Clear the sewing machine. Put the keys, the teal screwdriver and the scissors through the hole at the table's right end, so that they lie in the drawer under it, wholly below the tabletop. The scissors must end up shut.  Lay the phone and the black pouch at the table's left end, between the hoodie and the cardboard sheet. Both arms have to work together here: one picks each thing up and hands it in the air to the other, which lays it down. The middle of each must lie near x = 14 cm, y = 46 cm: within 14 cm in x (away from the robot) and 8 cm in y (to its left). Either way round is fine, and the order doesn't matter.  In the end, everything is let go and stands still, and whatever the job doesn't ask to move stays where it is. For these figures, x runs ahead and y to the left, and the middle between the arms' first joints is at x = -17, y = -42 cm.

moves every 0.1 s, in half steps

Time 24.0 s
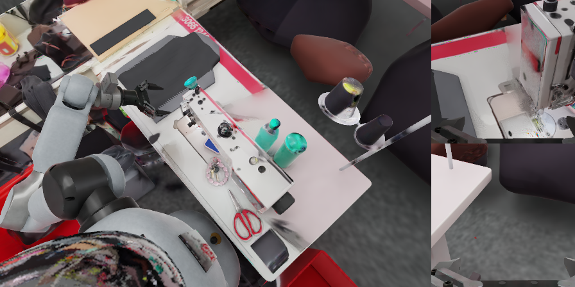C569 R614708199537559572590497456102e499678130 L464713374576559526532500405102e381680269

R477508518498492499495
R453516535496482501495
R439520546496478501500
R441520546496478501493
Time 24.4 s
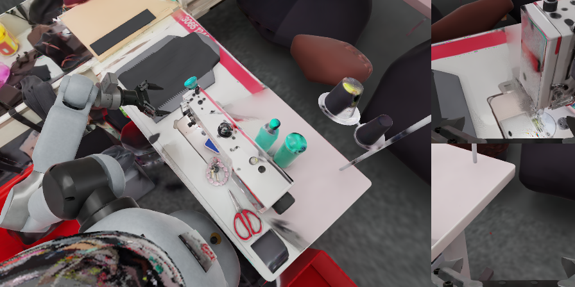C569 R606711206529561574594496466097e498676129 L464713374576559526532500405102e381680269

R439522546496478501494e497472478
R439520546496478501495e500468475
R438522543495478503493
R439520546496478501494
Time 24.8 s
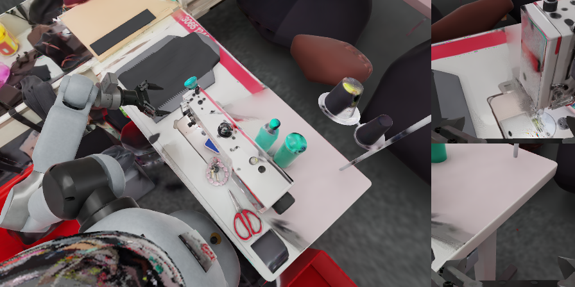C569 R594716215518563576598496481090e498672125 L464713374576559526532500405102e381680269

R441520546496478501500
R439518546496478501493
R439520546494476500494
R439520546496476501500
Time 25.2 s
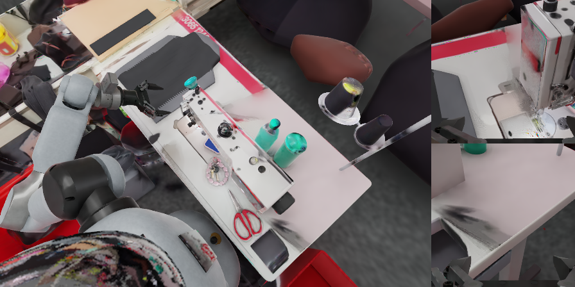C569 R583720223506566575600496496083e500671124 L464713374576559526532500405102e381680269

R441518546496478501493
R441518546496478499494
R441516546496478499500
R441518546496478501494e535492490
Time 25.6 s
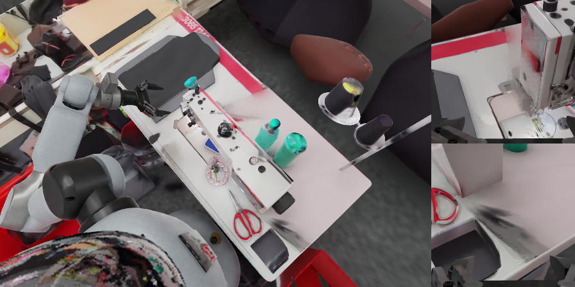C569 R571724232495568573599496511076e504670122 L464713374576559526532500405102e381680269

R441518546496478501495e541496490
R440518544496478501500
R439516546496478501493
R441516546496476499494
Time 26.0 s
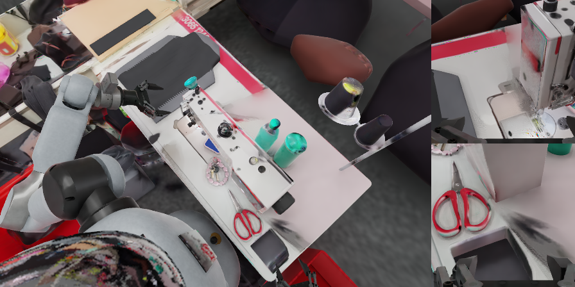C569 R559728241484571569597497526070e513670122 L464713374576559526532500405102e381680269

R441516546498476499495
R442518544496478501493
R442518544496478501494
R446514544498480499500
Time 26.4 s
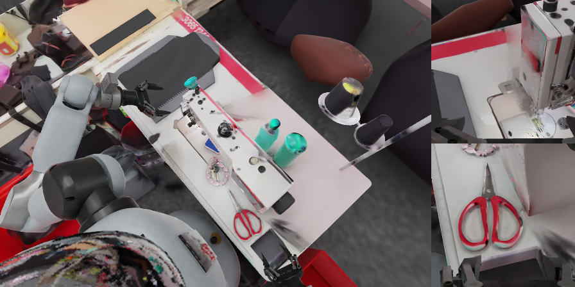C569 R548732249474572564592498540063e522673124 L464713374576559526532500405102e381680269

R466510527498486499500
R472508522498490499494
R472508521498490499494
R472508521497490501500
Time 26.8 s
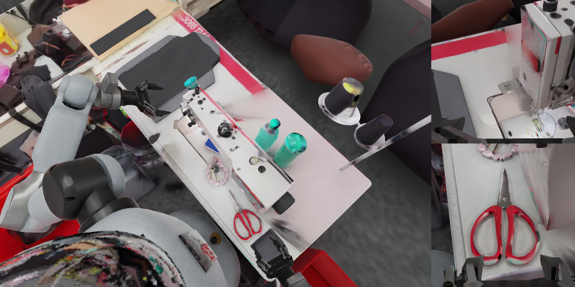C569 R542734254469573561588498547057e527676127 L464713374576559526532500405102e381680269

R478506516497490501500
R484506512498492499500
R489506509
R489506507500496500500e498514512
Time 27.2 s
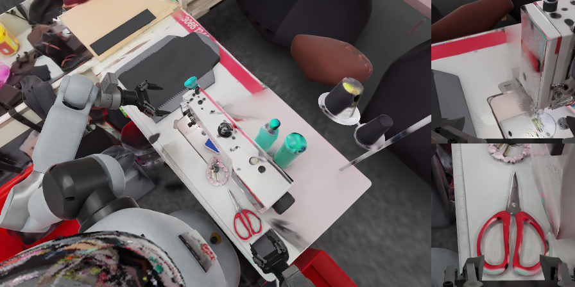C569 R539735256466574558586499551057e530678129 L464713374576559526532500405102e381680269

R491504508e498514512
R491504508499496502500
R492504506
R494504506
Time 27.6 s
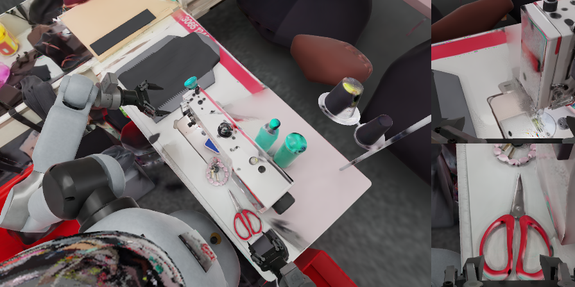C569 R537735258464574557585499553057e531680131 L464713374576559526532500405102e381680269

R494504504498498499500
R497502503
hold
hold
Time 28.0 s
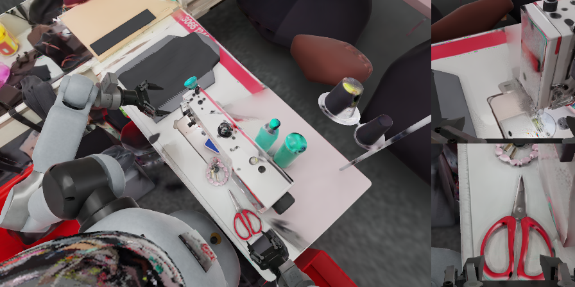C569 R536736258464574557584500554057e532680132 L464713374576559526532500405102e381680269

hold
Re524482491
Re547466484
R501502496e559458481
Re560454483
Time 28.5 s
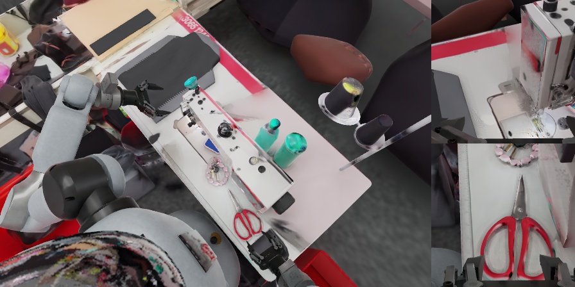C569 R536736259464574557584499554057e539675129 L464713374576559526532500405102e381680269

Re566448485
Re571442487
R501502496e575438490
R503502497e576434493
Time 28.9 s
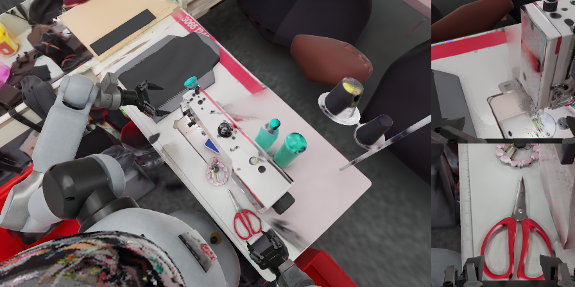C569 R536735259464574557584499554057e549668128 L464713374576559526532500405102e381680269

R504502495e576432497
R504504495e575430501
R504504493e574428505
R506504494e572426510
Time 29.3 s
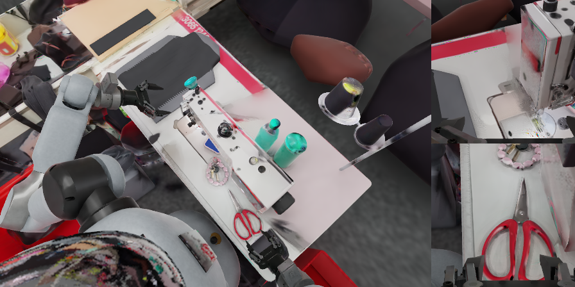C569 R535735259463574557584499555057e561658129 L464713374576559526532500405102e381680269

R509504492e571426514
R509504492e568426517
R509504492e567424521
R511504491e565424525
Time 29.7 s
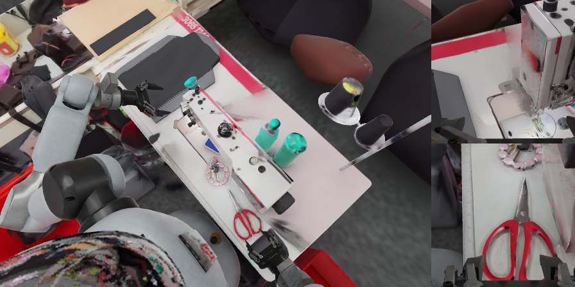C569 R535735259463574556583499555057e570650132 L464713374576559526532500405102e381680269

R511504491e564420529
R511504493
R514504490498506499500e542442520
R513504492498506499500e537446516
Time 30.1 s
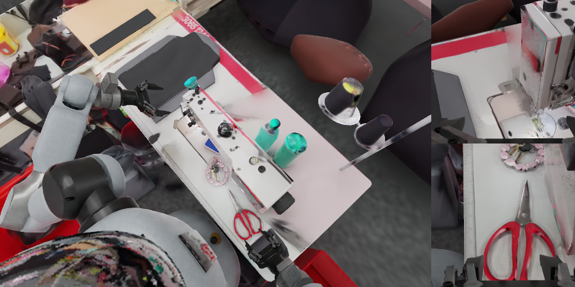C569 R534735260462574556583499556057e575646134 L464713374576559526532500405102e381680269

R516504490498506499500
R516504488498508499500
R511504493e515470505
R504502495e515478507
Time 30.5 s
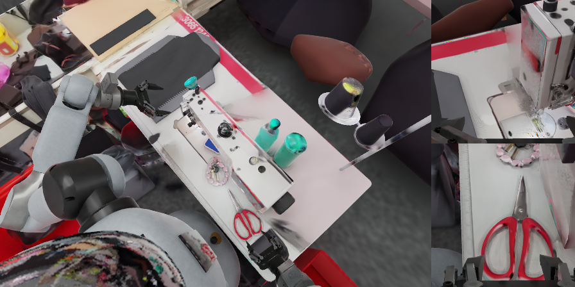C569 R536736259464574557584499554057e577642135 L464713374576559526532500405102e381680269

R505500497
hold
hold
hold
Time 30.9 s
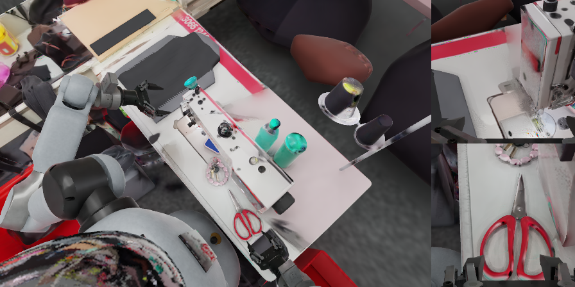C569 R536736258465574557584499554057e578641135 L464713374576559526532500405102e381680269

hold
hold
hold
R492514525494508498500
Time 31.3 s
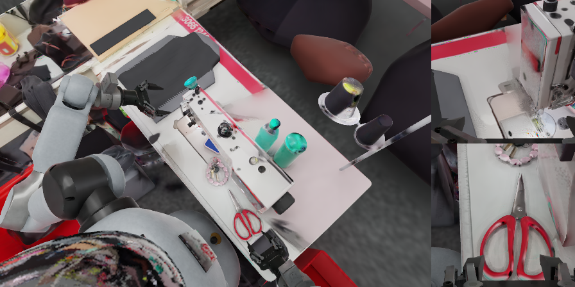C569 R537737259466575557585499552057e578642136 L464713374576559526532500405102e381680269

R484526543490514497500
R475518545496510499500
R480522531498506499500
R486526523496504499500
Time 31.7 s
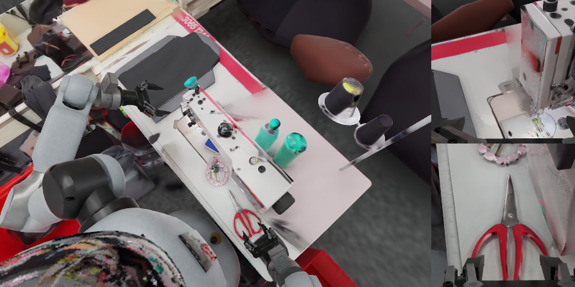C569 R534741266471578556589499546057e580651142 L464713374576559526532500405102e381680269

R490526520496504501500
R493518515
R495518509e511508518
R496518505e512502516
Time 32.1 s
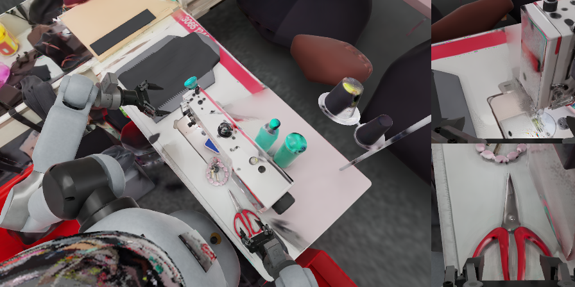C569 R532744269472578556589500545057e580655146 L464713374576559526532500405102e381680269

R499516504
R499514504
R501512504
R499512504
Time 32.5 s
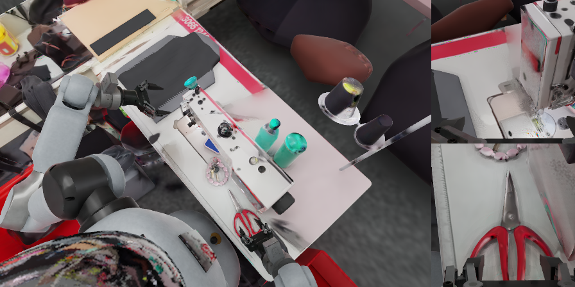C569 R532747270472578556589500545057e581656147 L464713374576559526532500405102e381680269

R499514504
R497512501e510498514
R500508500e511494512
hold
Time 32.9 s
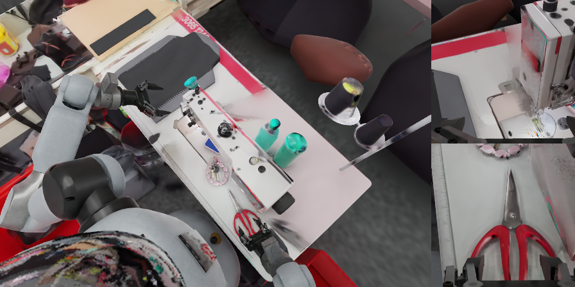C569 R532748270472578555589500545057e582656149 L464713374576559526532500405102e381680269

hold
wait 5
R500504500
R500508500
R500508500
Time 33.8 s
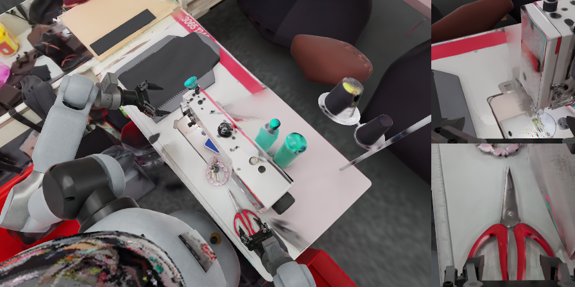C569 R532749270472578555589500545057e582656149 L464713374576559526532500405102e381680269

R500510500
R500510500
R501512498
R499510497e510494509
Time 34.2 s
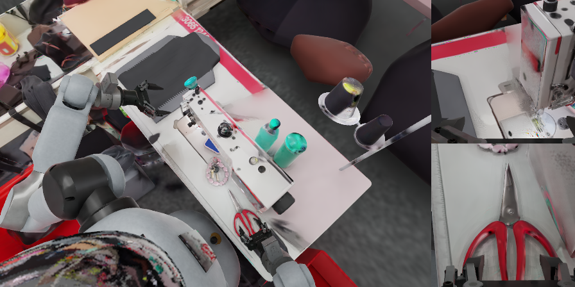C569 R532751270472578556589500545057e583657150 L464713374576559526532500405102e381680269

R499510497e511492512
R500508500
R501510498
R501514496
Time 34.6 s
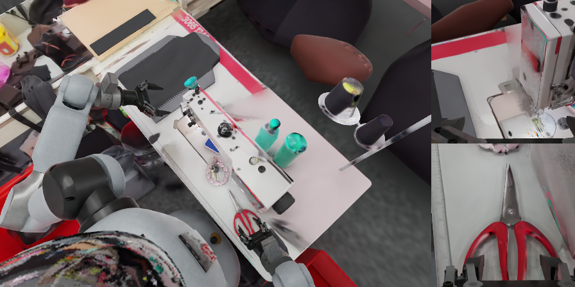C569 R532751271472578556589500545057e584656151 L464713374576559526532500405102e381680269

R500500500500500500500
R500500500
R501500498
hold
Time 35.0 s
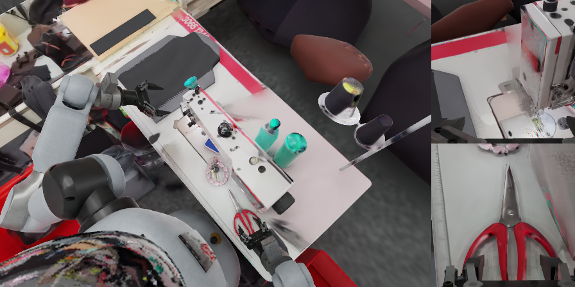C569 R532751271472578556589500545057e584656151 L464713374576559526532500405102e381680269

hold
R501500498500500500460
R501500498500500500460
R499500497500500500460
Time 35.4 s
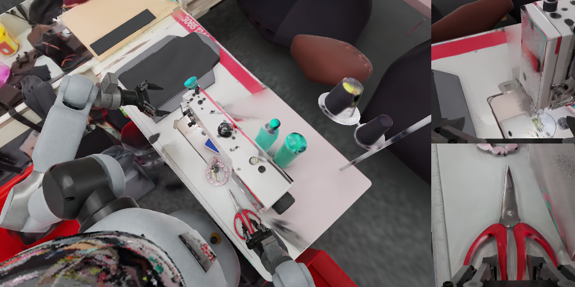C569 R532751272472577557589500545029e584656151 L464713374576559526532500405102e381680269

R499500497500500500471
R499500497500500500472
R499500497500500500472
R494474486
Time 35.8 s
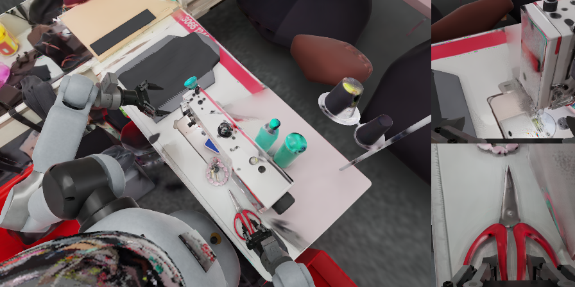C569 R532751270472578556589500545029e584655150 L464713374576559526532500405102e381680269

R488446473497502501490
R497436463488510505490
R513438460482516505490
R525446455477520505490
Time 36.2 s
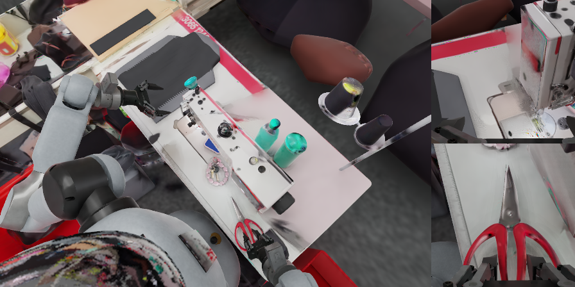C569 R532741261473583549593509536029e584647145 L464713374576559526532500405102e381680269

R527450454475522507490
R531460455477526507490e539402515
R538468453476526503490
R535480455476526503490
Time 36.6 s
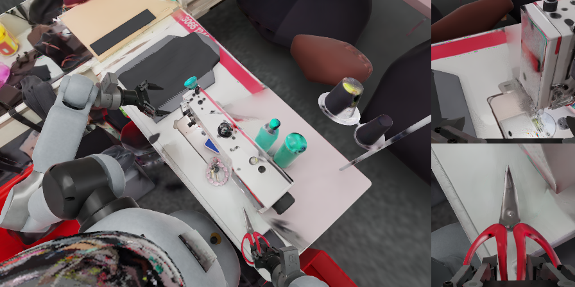C569 R537735250476590537597520515029e588632145 L464713374576559526532500405102e381680269

R532486458478526503490
R532494458479528502490
R532498460479530502490
R527498462480528504490
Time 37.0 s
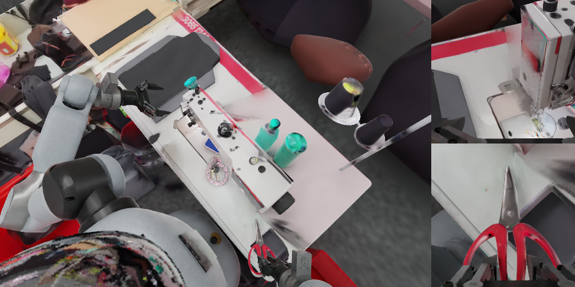C569 R543734241480594526597524491029e589623146 L464713374576559526532500405102e381680269

R524498470482524503490
R524498476487518500490
R514498488494510500490
R512500489494510500490
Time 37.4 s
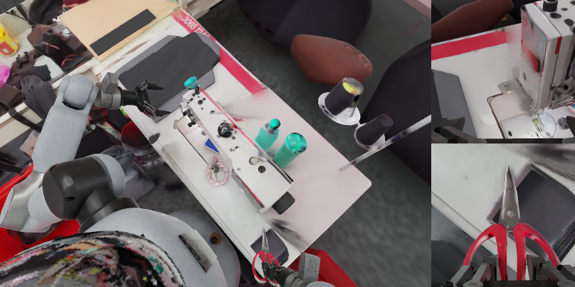C569 R546734236481596520595524477029e589619145 L464713374576559526532500405102e381680269

R512500489494510500490e508474513
R514500490494510500490e510468516
R513498492494506500490
R513500494496506499490
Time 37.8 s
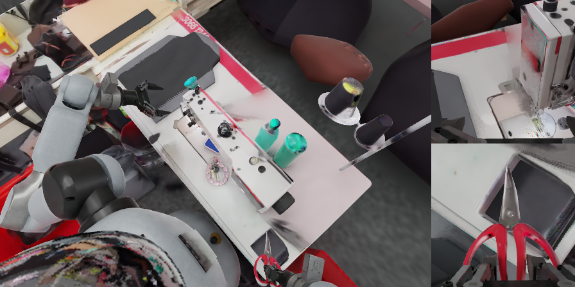C569 R547734233481597516593523471029e590615147 L464713374576559526532500405102e381680269

R511500493496506499490
R508500494496508501490e508470519
R508500494496506501490e512462527
R512500495
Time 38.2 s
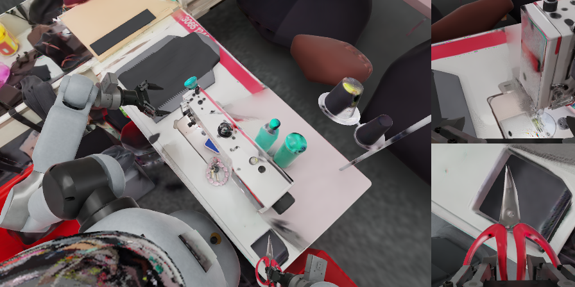C569 R548735231481597514591523466029e591612150 L464713374576559526532500405102e381680269

R506498500
R503498503e502490507
Re504490508
hold
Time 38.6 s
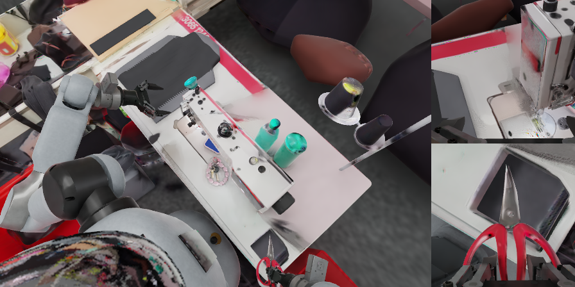C569 R549734231481597514591523466029e592610152 L464713374576559526532500405102e381680269

hold
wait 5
R493516508492508498490
R487534515482514496490
R486542517483510495490e550498632
